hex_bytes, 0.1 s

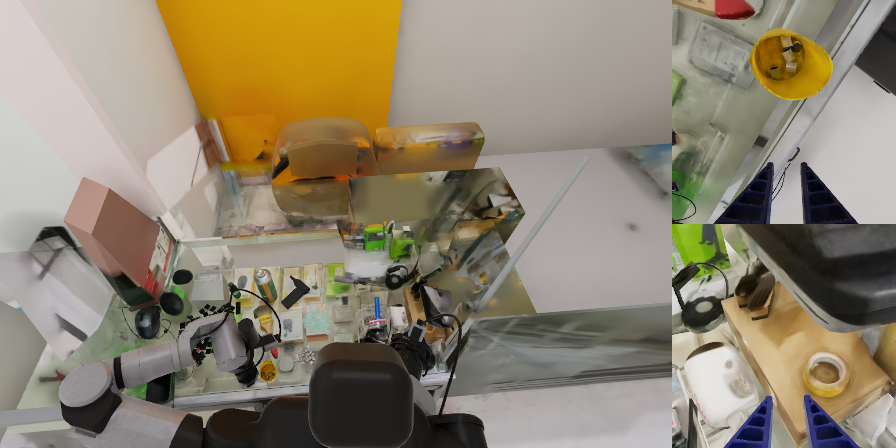R 238 1052 388, 37 47 80, 91 0 -42, 22. L -285 1047 260, 0 100 0, 56 0 -83, 20. Camera 1177, -2 78 62, 100 2 0

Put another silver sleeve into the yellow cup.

800800800800800800C857E67F87F7800800800CEF
